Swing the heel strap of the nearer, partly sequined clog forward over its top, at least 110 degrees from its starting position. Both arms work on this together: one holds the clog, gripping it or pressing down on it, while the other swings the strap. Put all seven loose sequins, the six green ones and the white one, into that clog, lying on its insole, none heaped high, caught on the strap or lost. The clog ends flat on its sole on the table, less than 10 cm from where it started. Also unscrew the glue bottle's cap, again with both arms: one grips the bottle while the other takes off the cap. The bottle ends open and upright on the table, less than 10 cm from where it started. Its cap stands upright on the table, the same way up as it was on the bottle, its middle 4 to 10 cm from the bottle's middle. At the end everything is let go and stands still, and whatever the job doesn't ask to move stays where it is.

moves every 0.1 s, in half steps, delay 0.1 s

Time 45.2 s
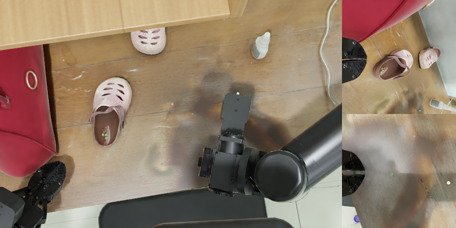C580 R528760269502600505598499480005e598664291 L448744268539561569587500450000e412659152

R498498500
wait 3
R475494509
R448490515500500502500
R420484524501500506500
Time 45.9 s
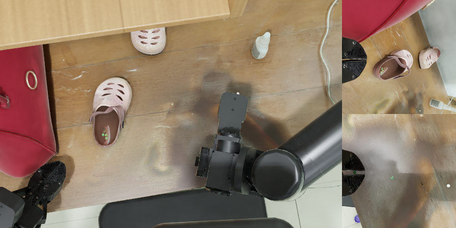C580 R525759270501600505598500480005e596664291 L448744268539561569587500450000e412659152

R414484525499500506500
R408482526499500506500
R406482528499500506500
R406482526499500508500
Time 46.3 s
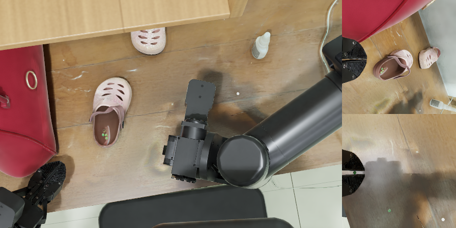C580 R508755275497600504598503481005e585665294 L448744268539561569587500450000e412659152

R408482528499502506500
R408482528499502506500
R406484528499500508500
R408488526499500506500
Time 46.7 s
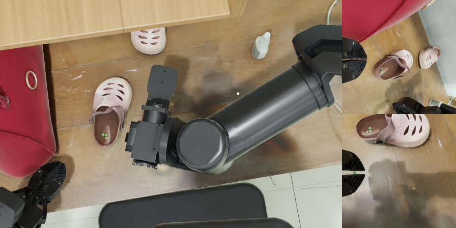C580 R490751280493600504598508481005e573666294 L448744268539561569587500450000e412659152

R408492526499500506500
R416502524e446526483
R426514523499502506500e452534478
R455532508
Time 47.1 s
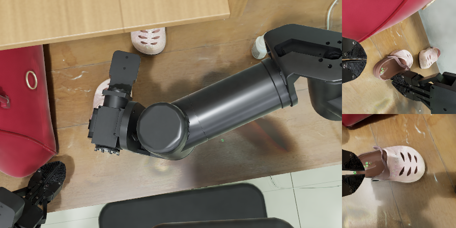C580 R472750286489599504598512481005e562668293 L448744268539561569587500450000e412659152

R477540503
R494528501498500498509
R500512498498500498509
R500504498500500500507
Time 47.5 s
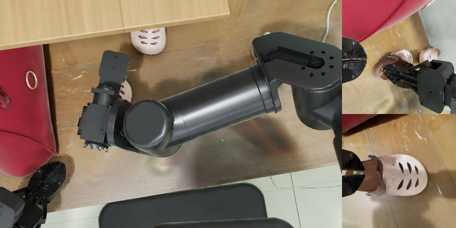C580 R467755287487599503597513481008e558671291 L448744268539561569587500450000e412659152

hold
hold
R502502496
hold
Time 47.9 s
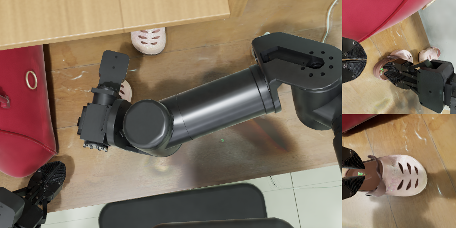C580 R467755287487599503597513481012e558671290 L448744268539561569587500450000e412659152

hold
hold
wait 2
R508482499
R516462498
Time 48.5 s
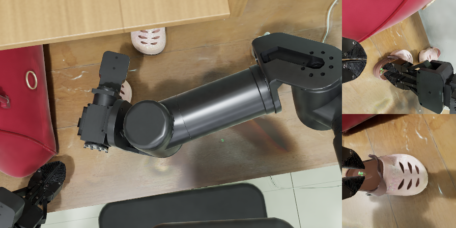C580 R468755286488599503597513481012e559671291 L448744268539561569587500450000e412659152

R551464498
R583478497
R610498492501500496500
R612506488501500494500
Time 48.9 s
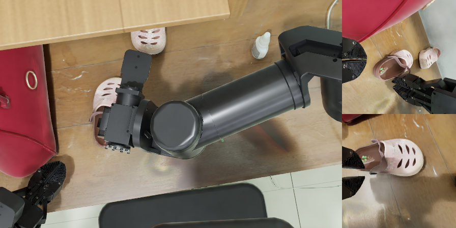C580 R480750285488599503597513480012e570669293 L448744268539561569587500450000e412659152

R610510488501500492500
R612512490501500490500
R610514490501500490500
R612514488501500490500
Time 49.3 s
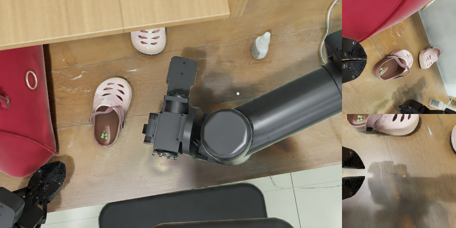C580 R502753283493600504598508480012e587667292 L448744268539561569587500450000e412659152

R612514488501500490505
R612514488501500490505
R594512492501500492500
R576508492
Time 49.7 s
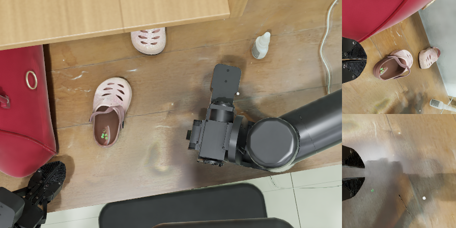C580 R524756281500600505598501480016e603664289 L448744268539561569587500450000e412659152

R539502497
R514500500
R498498504
R498498504
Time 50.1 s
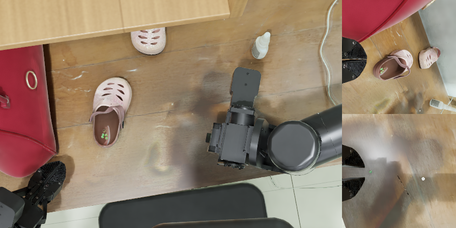C580 R532757280501600505598500480017e609662286 L448744268539561569587500450000e412659152

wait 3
R501512510
R503524521
R506532529
R507532527
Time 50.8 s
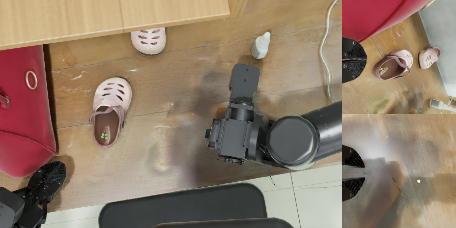C580 R532759283500600505598501480017e609662286 L448744268539561569587500450000e412659152

R504524515
R504514502
R501510496
R502512498
